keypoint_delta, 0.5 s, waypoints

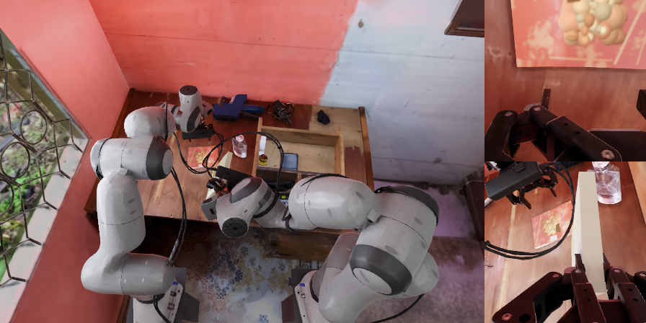R -74 1007 489, -15 66 74, 92 38 -15, 20. L -206 1192 796, 0 100 -1, -100 0 -7, 88. Camera 1224, 0 87 49, 100 0 0

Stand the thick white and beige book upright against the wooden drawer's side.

R533488526554529485521505490 L500500500500500500500500500
